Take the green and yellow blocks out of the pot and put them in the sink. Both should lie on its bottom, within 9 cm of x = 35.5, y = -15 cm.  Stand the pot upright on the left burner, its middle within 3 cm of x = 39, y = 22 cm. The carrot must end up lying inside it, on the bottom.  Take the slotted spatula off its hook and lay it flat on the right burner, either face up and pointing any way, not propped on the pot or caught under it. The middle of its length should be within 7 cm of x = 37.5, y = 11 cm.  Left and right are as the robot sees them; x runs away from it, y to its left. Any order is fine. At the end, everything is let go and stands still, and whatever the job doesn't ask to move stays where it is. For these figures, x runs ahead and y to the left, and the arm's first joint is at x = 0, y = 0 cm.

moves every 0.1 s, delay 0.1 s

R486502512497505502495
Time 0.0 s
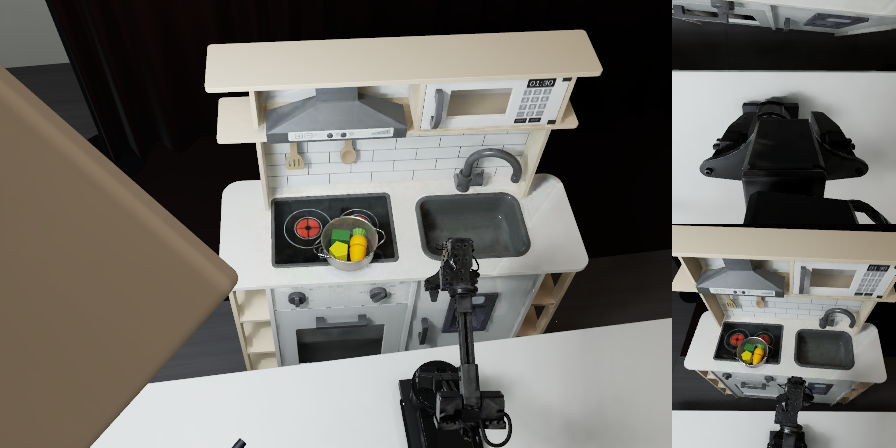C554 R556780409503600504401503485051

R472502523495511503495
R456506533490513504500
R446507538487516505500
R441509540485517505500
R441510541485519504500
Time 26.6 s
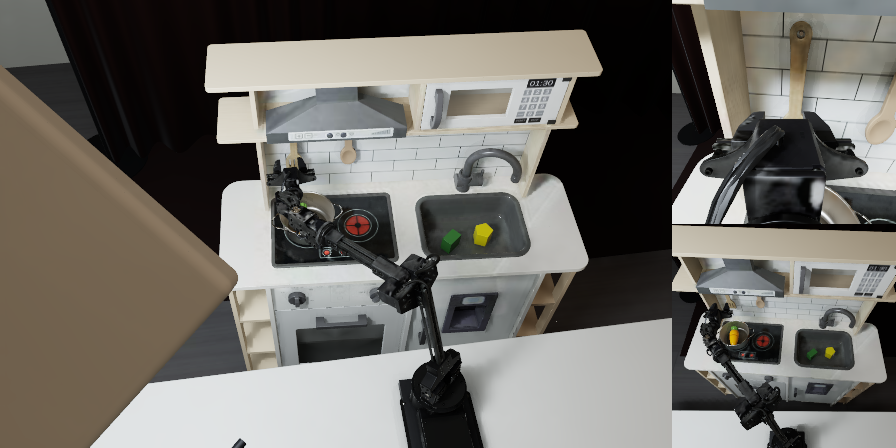C554 R478770485487518597401502486036

R507497514504505502500
R505498509502504500500
R505498505502503499500
R505497504
R505497504
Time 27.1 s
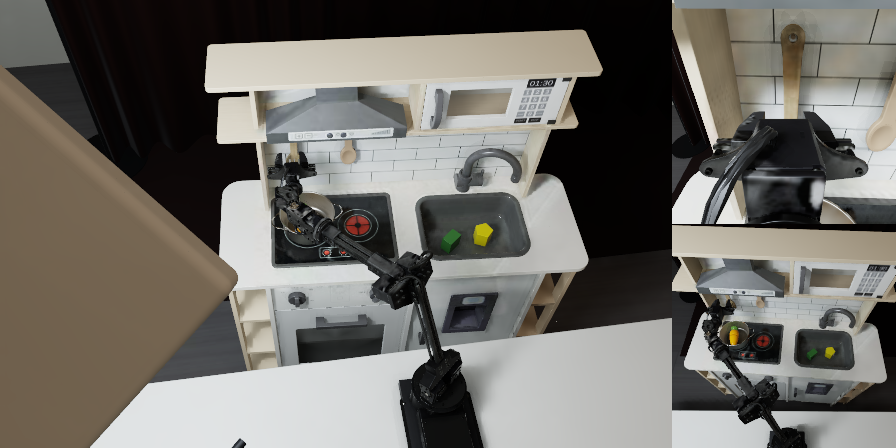C554 R478770489490515598401500490036

R505498503
R505497503
R505497503
R505497503
R505497503
R505497503
R505497503
R505497503
R505497503
R504498511500501500500
R503499518500500500500
R506500520
R506501518
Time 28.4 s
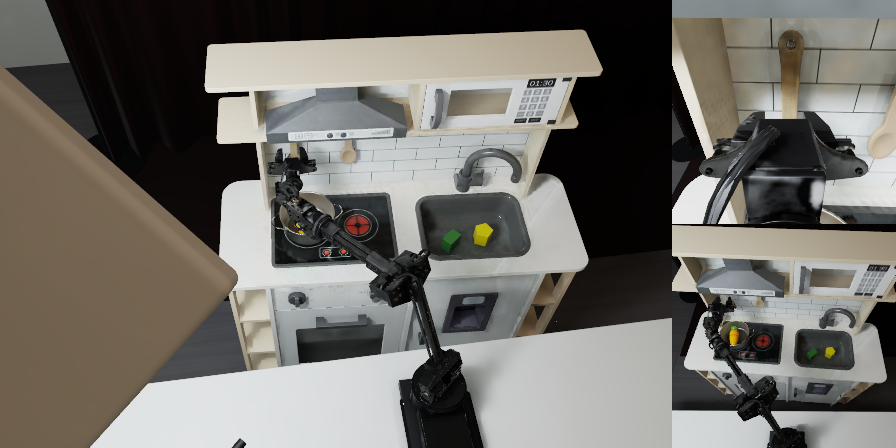C554 R479769492490514599400500490036

R505500515
R505499512500502499500
R504499507500502499464
R504499505501501500464
R504499504501501500479
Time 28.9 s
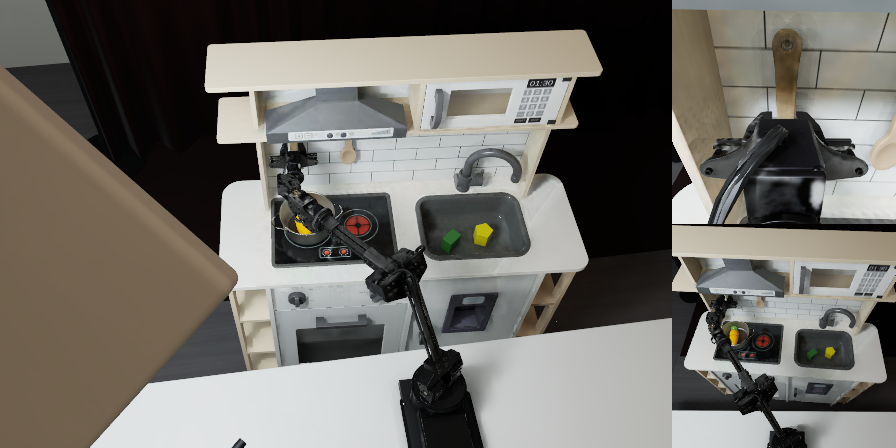C554 R479770497491515598400501491019

R504498503501501500485
R504498503500501500485
R503498503500501500485
R503499503
R503498503
R503498503
R504498503
R503498503
R504498503
R503498502
R503498503
R503498503
R503498502
R504498503
R504498503
R503498503
R500497488
R497497474500499500490
R500495471
R501495472
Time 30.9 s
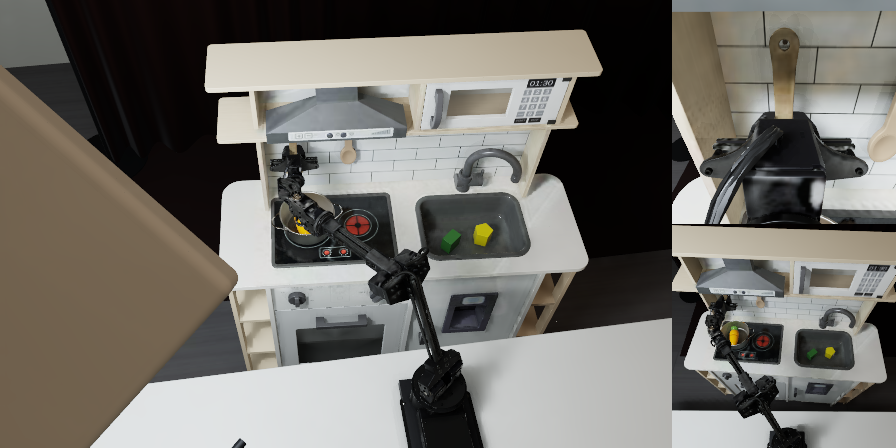C554 R479770493490516598400499490016

R510496473496500499490
R520498473490501498490
R539500476480503499490
R553502481473504499490
R553503484471503499490
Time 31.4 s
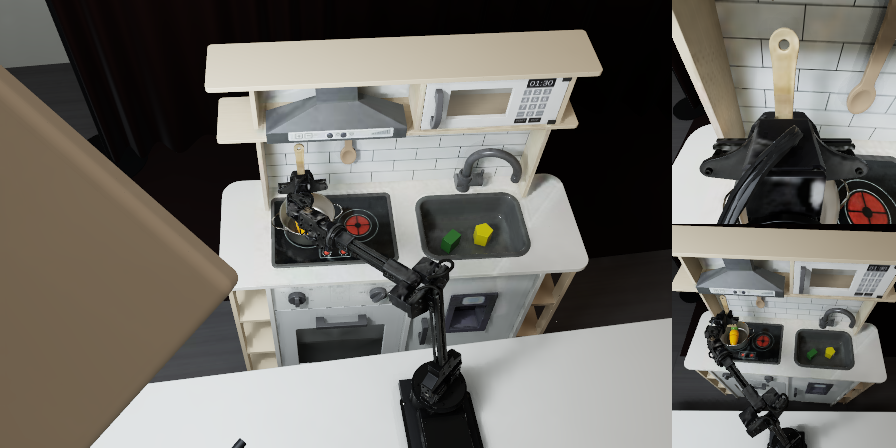C554 R486774478489540591401501488016

R555506489471504499490
R547515494470504498490
R542521498469504498490
R541524500469504498490
R540524501469503497490
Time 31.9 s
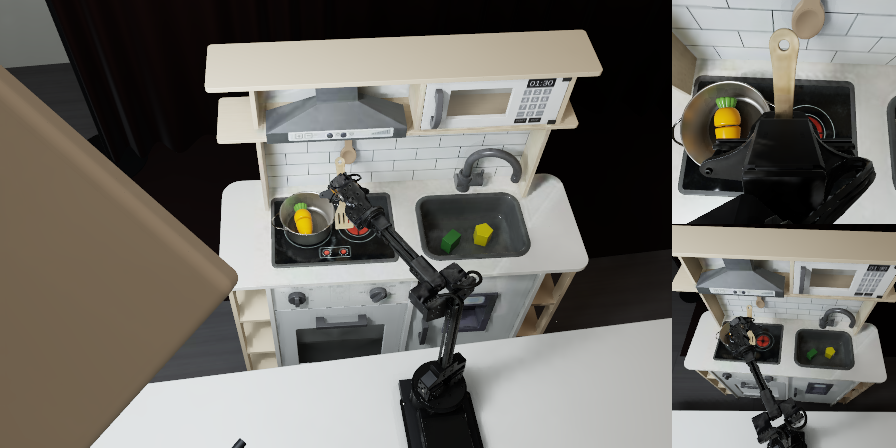C554 R508783472494583555401500489016

R538528502469503497490
R535530502469503498490
R525533502473503498490
R515534502477503498490
R508529501482501498490
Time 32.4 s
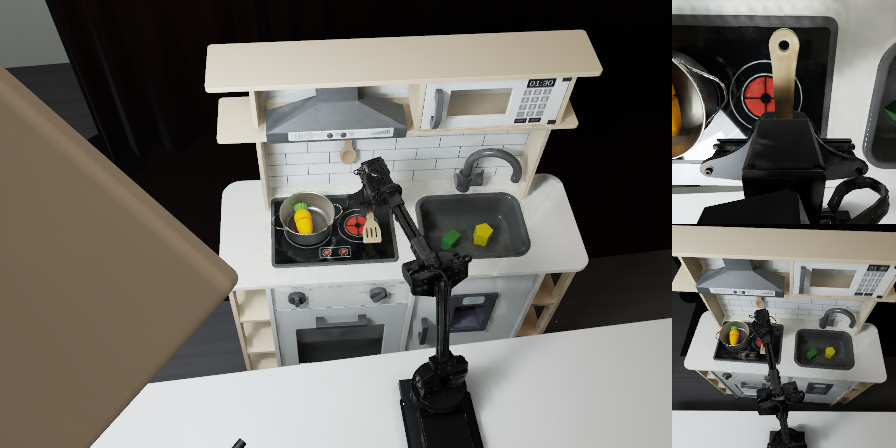C554 R521798471499600506400499492016

R504524502486500498490
R503519501490500499490
R503516501494500500490
R503512500497501500490
R504510500
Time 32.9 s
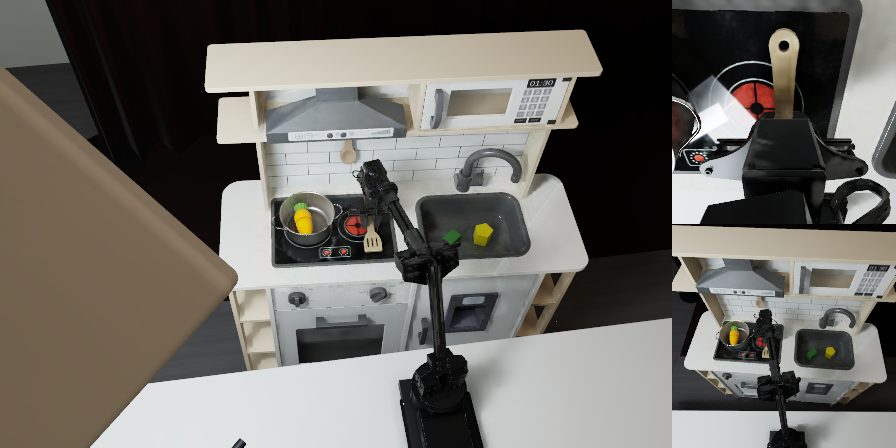C554 R522808471501599488400500491016

R504505500
R503503501
R503501501
R503501501
R503501501
R503502501
R503501501
R503501501
R503501501
R503501501
R503501501
R503501501
R502501501
R502501501
R501501500
R501501500
R502501501
R502501501
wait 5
R501501500499500500516
R501501500499500500516
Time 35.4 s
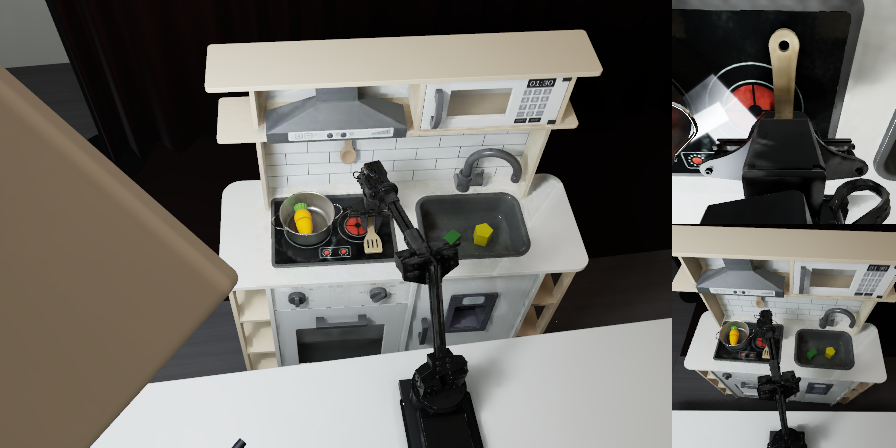C554 R522809471501599487400500492017

R501501500499500500512
hold
hold
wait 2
R496478499504500500500
R494457499508500501500
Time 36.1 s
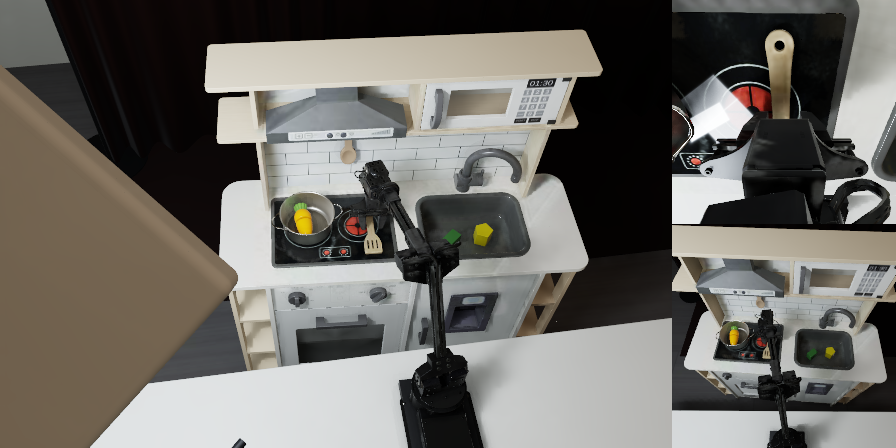C554 R523809471500599487400499492030

R501449487513499501500
R507447477517499502500
R511456472516500502500
R510469474514499502500
R507478479511499501500
